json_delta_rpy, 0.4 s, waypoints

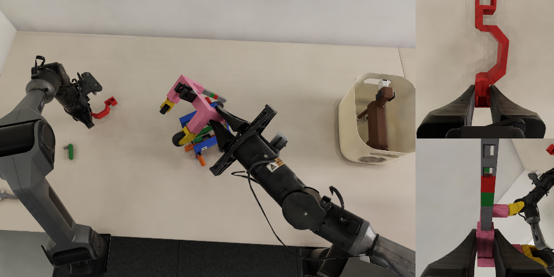R 248 -7 366, 74 67 -8, -58 57 -59, 17. L 379 394 47, -1 -1 -100, -74 -67 1, 16. Camera -3 0 878, 37 2 -93, 6 -100 0

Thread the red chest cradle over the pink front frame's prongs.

{"right": {"position": {"x": -48.0, "y": 38.1, "z": -22.4}, "rotation": {"roll": -29.5, "pitch": -15.5, "yaw": 22.4}, "grip": 0.00}, "left": {"position": {"x": 2.1, "y": 1.5, "z": 47.4}, "rotation": {"roll": 0.3, "pitch": -0.4, "yaw": 0.1}, "grip": 0.00}}
